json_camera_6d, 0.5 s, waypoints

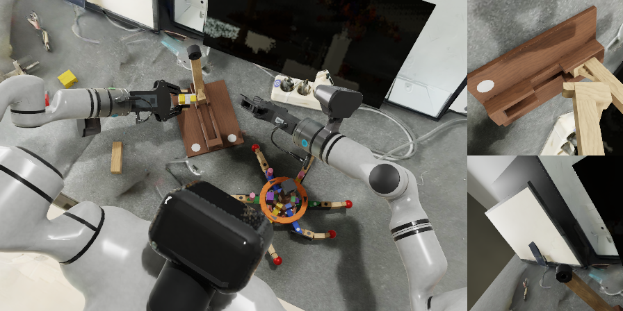R 36 -110 878, -65 -46 60, 68 -2 73, 42. L -114 -124 971, 78 -10 62, -4 -99 -11, 20. Camera 1013, 0 -38 -93
{"right": {"position": [0.036, -0.110, 0.878], "rotation": [0.331, -0.885, -0.327, 0.681, -0.016, 0.732], "gripper": 0.042}, "left": {"position": [-0.114, -0.124, 0.971], "rotation": [-0.627, -0.055, 0.777, -0.045, -0.993, -0.106], "gripper": 0.020}}

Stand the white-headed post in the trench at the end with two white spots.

{"right": {"position": [0.036, -0.110, 0.879], "rotation": [0.330, -0.885, -0.328, 0.681, -0.017, 0.732], "gripper": 0.043}, "left": {"position": [-0.076, -0.115, 0.969], "rotation": [-0.430, 0.332, 0.839, -0.250, -0.937, 0.243], "gripper": 0.000}}
